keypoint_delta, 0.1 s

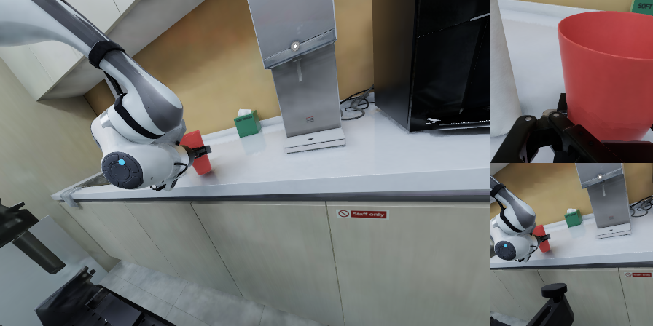R -236 140 577, 1 26 97, 100 0 -1, 75. Camera 222, -12 37 92, 95 31 0

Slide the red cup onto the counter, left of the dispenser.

R498507500510499500489499500
